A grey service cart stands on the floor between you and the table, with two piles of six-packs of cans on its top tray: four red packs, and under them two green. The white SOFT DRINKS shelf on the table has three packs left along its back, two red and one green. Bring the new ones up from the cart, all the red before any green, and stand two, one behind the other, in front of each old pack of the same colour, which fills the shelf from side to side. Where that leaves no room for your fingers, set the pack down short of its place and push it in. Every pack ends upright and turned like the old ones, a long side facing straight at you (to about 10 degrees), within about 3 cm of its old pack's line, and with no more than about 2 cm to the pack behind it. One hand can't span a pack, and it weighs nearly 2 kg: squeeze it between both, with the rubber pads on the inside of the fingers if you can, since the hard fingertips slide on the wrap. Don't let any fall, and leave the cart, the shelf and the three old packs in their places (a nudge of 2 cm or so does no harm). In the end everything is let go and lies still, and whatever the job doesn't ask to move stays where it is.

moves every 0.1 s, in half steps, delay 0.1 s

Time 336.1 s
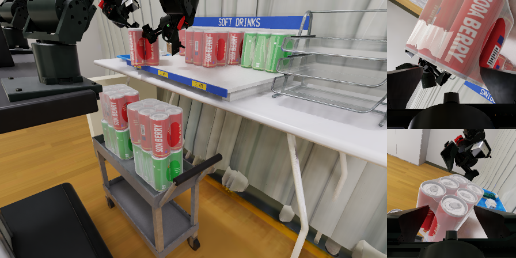C527 R456509472430525567558466574087 L435511500570541442540545580086

R506470543518506484500 L511482462476502505500
R506472543518506484500 L509486463476504505500
R506478543518508484500 L507490465478504505500
R505482540516508485500 L504492466480504505500
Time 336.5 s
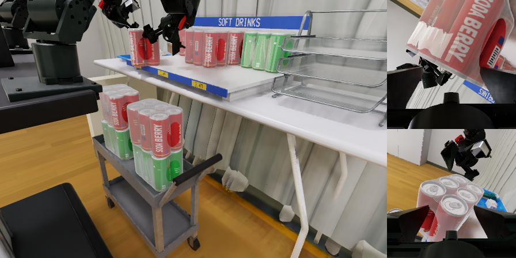C527 R457509473429525566557466575087 L435511501571540442539545580086

R507486541514508485500 L504496468482504508500
R507488541514508485500 L501500469482504508500
R505488538514510485500 L502500467482504508500
R506488536512510484500 L504498466482504508500
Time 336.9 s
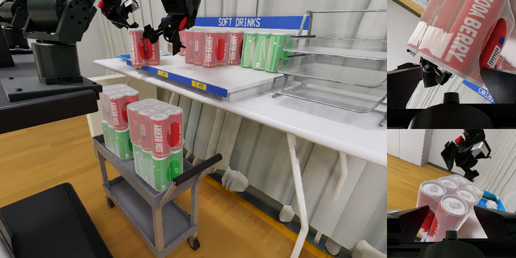C527 R457509474428524565556465575087 L434511502571540442539546580086

R506488536512510484500 L504498466482506508500
R506488534512510484500 L504498466482506508500
R506488534512510484500 L505498464484506508500
R506488534512510484500 L505500464484504508500
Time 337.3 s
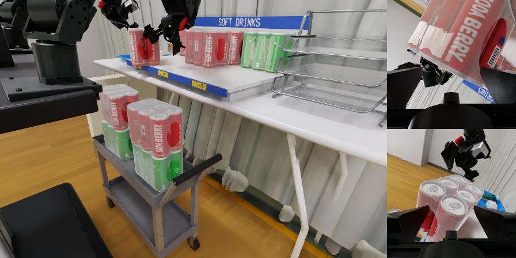C527 R457509474428524565556465575087 L434511502571539442539546580086

R506488534512510484500 L505500464484504508500
R506488534514510485500 L504500466483506510500
R506488534514510485500 L504500466483506510500
R506488534514510485500 L505498464483506510500
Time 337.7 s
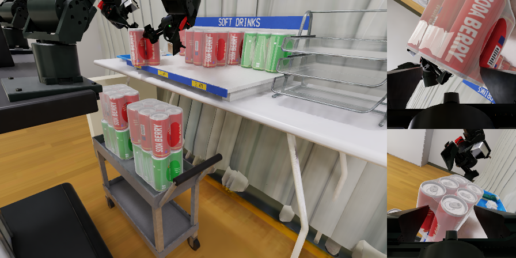C527 R457509474428525565556465575087 L434511502572539443539546580086

R506488534512510484500 L505500464483506510500
R506488534512510484500 L505500464483506510500
R500484535516504477500 L502500466483502510500
R495482536518496469500 L500500467483500510500
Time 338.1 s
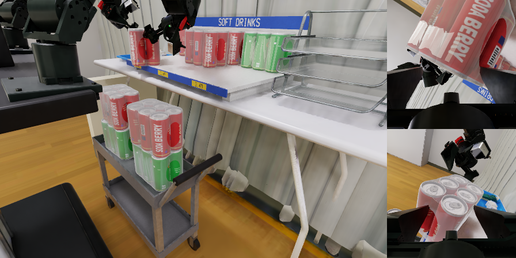C527 R457509474428525565555465575087 L434511502572539443539546580086

R491476537522488460500 L497500468483496510500
R483472537525482457500 L497502470483494510500
R477472536528478453500 L498500473484494508500
R471470534529476456500 L498500473482492508500
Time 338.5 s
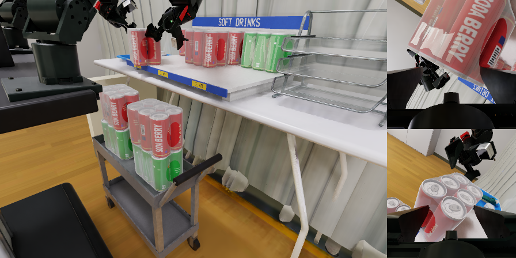C527 R457507477428535560542453578087 L433511503576539447534546582086

R465470533533474457500 L500500473482492506500
R461468534535472459500 L500498473484490506500
R457468533536472461500 L502498476485490504500
R453466534536472463500 L501496478483490504500
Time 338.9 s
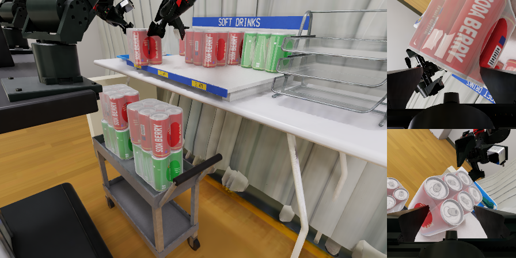C527 R456506479432548555519439577087 L431511504580539454527546585086

R452466538537472466500 L503494478484488500500
R449466541539470466500 L505492481484488498500
R444464542541468469500 L507488481482488498500
R442464544542468469500 L509486480483488496500
